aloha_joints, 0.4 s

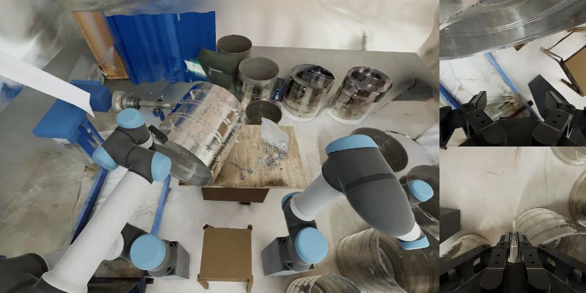R joints -268 -86 132 -136 -90 -95, 149 -709 72, 0 0 -100, 13 -99 0, 9. L joints -205 -117 117 -89 -90 17, 324 310 310, 0 0 -100, -67 -74 0, 85. Camera -126 40 1070, 57 -2 -82, -3 -100 0
[-3.575, -2.050, 2.037, -1.557, -1.567, 0.305, 1.00, -4.679, -1.503, 2.297, -2.367, -1.571, -1.663, 0.11]

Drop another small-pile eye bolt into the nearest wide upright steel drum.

[-3.575, -2.050, 2.037, -1.557, -1.567, 0.305, 1.00, -4.905, -1.295, 2.045, -2.321, -1.573, -1.889, 0.00]
